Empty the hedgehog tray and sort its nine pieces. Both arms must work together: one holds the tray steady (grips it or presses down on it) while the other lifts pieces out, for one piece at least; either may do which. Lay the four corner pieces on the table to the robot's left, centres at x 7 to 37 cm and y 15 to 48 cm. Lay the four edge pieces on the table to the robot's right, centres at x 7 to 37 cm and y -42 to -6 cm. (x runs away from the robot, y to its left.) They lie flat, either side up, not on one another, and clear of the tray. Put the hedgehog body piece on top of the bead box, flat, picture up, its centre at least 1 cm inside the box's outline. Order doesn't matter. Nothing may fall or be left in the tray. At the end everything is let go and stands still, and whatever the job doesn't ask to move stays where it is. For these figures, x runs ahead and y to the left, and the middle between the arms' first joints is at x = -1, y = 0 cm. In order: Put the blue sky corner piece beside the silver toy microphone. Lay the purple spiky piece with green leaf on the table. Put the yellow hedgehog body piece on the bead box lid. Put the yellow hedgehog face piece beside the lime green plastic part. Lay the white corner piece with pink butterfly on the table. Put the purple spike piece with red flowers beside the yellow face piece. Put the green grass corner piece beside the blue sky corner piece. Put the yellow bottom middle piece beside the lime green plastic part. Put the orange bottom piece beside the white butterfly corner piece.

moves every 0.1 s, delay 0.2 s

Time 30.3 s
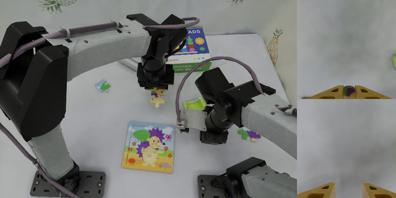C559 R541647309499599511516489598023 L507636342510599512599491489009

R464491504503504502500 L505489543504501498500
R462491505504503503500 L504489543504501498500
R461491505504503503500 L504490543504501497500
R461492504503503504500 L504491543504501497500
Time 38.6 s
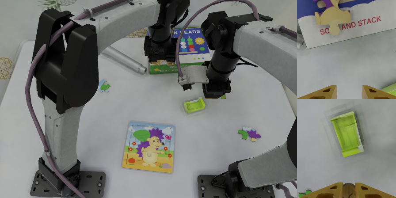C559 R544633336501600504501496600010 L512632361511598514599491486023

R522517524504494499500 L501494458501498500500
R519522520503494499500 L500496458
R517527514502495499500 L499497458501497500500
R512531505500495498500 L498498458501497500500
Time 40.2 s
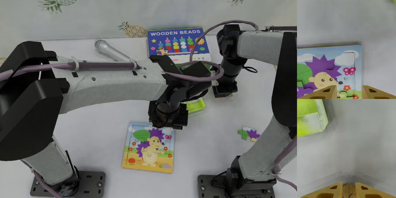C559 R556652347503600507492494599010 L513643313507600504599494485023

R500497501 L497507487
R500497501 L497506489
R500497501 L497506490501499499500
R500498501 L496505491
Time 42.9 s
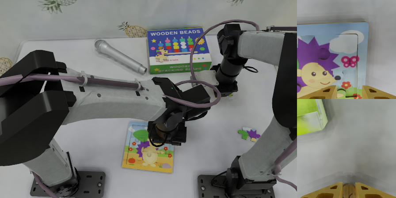C559 R556652347503600507492493599010 L512651305506600502599495486023

R500515493494500500500 L491518498497501508500
R500512495495500500500 L492514498498501506500
R500510495496500500500 L494511499498501505500
R500510495496500500500 L493509499498501505500
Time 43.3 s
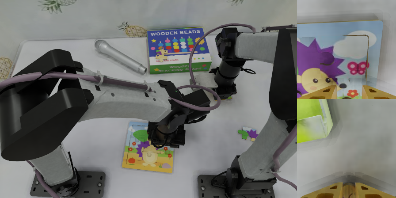C559 R556655346503600503492497600010 L511655304500600500599500485023

R500509496496500500500 L493509499498501505500
R500509495496500500500 L494509499498501504500
R500509495496500500500 L495509499498501504500
R500507496497500500500 L495507500499501503500
R500504498 L497504500
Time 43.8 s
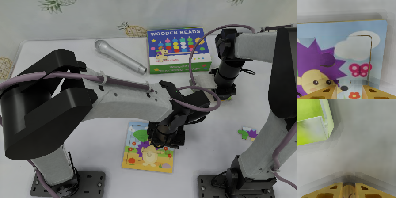C559 R556656346503600502492499600010 L511656304499600499599501485023

R500502499499500500514 L497503500499500502483
R500502499499500500514 L497503500499500502483
R500502498499500500509 L497502501500500502494
R500502498 L497502501
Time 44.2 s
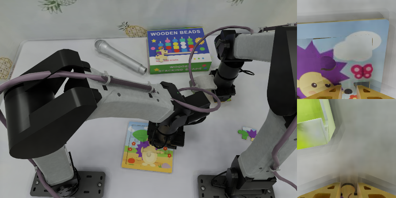C559 R556657346503600501492500600018 L510657304498600499599502484012

R500502497 L497502501
R500502497 L498502501
R500502497 L499496501501499499500
R500502497 L501489502502499497500
R500497498500500500500 L503482503503499495500
R500492500502500500500 L505476504504499492500
R500485503505500500500 L508471505505499489500
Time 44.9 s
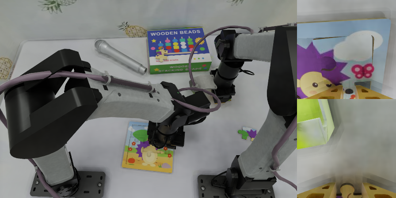C559 R556657346503600501492499600023 L510657304497600499599502484010

R500478506508500500500 L509469505505499489500
R500472509510500500500 L492474506505499493500
R500468512512500500500 L475478507505499496500
R500475509509500500500 L477483507504500497500
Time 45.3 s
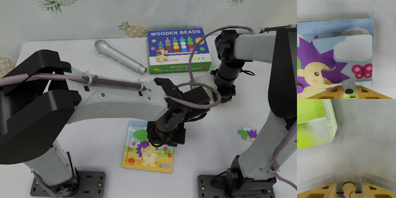C559 R556656346503600502492498600023 L511651304504600501599497484010

R500471507506501501500 L475486508505500498500
R500466505504501501500 L470489508504501498500
R500458511506502501500 L462488508505501499500
R494449516510502501500 L461488509505501499500
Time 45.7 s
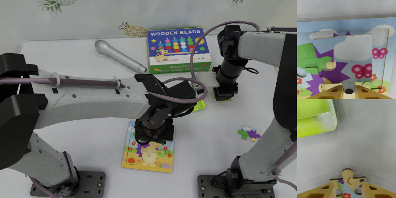C559 R557652346503600505492495600023 L504648305504600503599497485010

R489446511510503502500 L461490509505502499500
R484446506509503502500 L460492509505502499500
R476450503509503502500 L460493509505503500500
R469455499509503502500 L461494509506503500500
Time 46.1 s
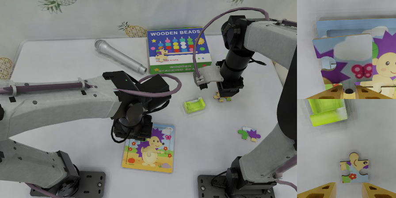C559 R556641343503600502494498600023 L488647308501600505599499487010

R467458495508503503500 L461495508506503500500
R465462492508504503500 L460496508506504500500
R464465491508505503500 L459496508505504501500
R463468489508505504500 L460497508505505501500
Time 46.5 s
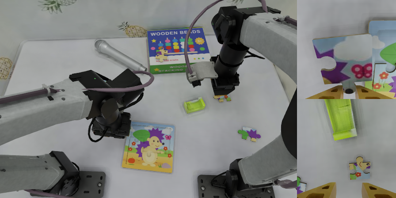C559 R548632339503600502494498600023 L473646310500600507599501488010

R463471488507506504500 L460499508505505501500
R462474486507506504500 L460500508505506502500
R461476485507506504500 L460500507505507502500
R461479484507506505500 L460502506505507502500
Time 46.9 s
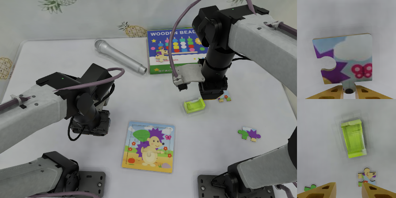C559 R538627332502600503494498600023 L459646312498600510600503490010

R462482482506507505500 L460503506505507502500
R463484481505507504500 L462504507504508502500
R463489478503507504500 L466505510506509502500
R463492478503507504500 L469507509506509502500
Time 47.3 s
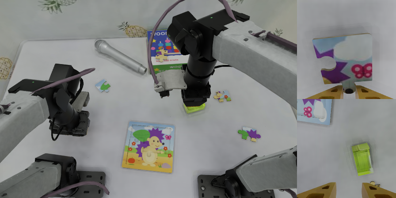C559 R525625326501600505496495600023 L444648313495599510600506493010

R465494479503508504500 L473509506504509502500
R466499478502508504500 L486505505503508500500
R465504478502508504500 L497501505503507499500
R466507478501507504500 L502498506504505498500
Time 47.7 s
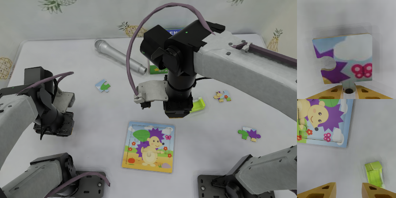C559 R514625318500600504498496600023 L432651314491599513599510490010

R468512479501507503500 L503498506505503498500
R468516479501507503500 L503498506505502498500
R471517480500506503500 L503498506505501498500
R475523483500506503500 L502497505504500499500
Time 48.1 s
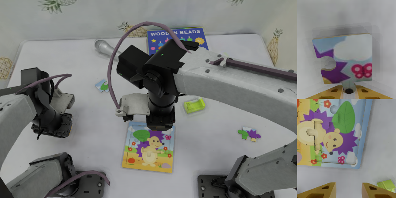C559 R503629311498600505501495600023 L431652314492599512598510485010

R479524486500506503500 L501498504
R483524487500505502500 L501499502
R487517490500504502500
R491513494500503503500
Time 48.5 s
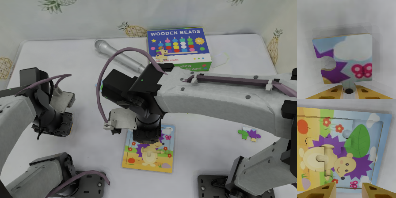C559 R496639306497600505504495600023 L432651315493599516598509485010

R493511497500503503500
R494510497500502503500
R494508497500502503500
R494505498500501503500
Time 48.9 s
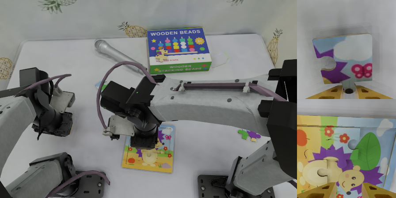C559 R495645304497600504507496600023 L432651315493598516598509485010

R494504498500501503500
R494504498
R494505498
R494503499500501503500
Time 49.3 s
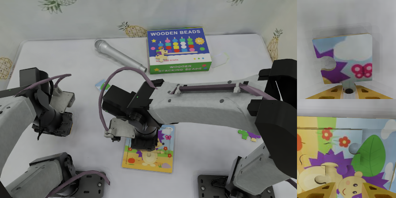C559 R495649304497600504508496600023 L432651315493598516599509486010

R494500499500501503500
R494497499501501503500
R493496499501501503500
R493496499501501503500
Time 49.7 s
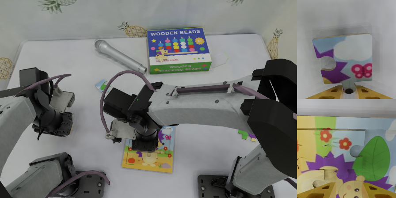C559 R495651304497600504508496600023 L432651315493598516599509486010

R494496499
R495496499
R496496499
R496496499
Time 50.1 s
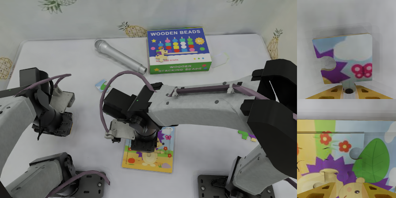C559 R494651304496600505509496599023 L432651315493598516599509486010

R497496500
R497496501
R497496501
R498497501
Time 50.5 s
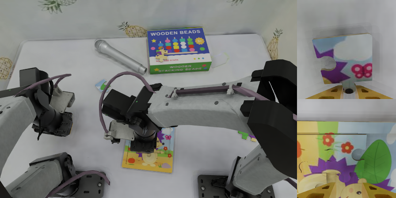C559 R494651304496600505509496599023 L432651315493598516599509486010

R498497501
R498498501
hold
hold
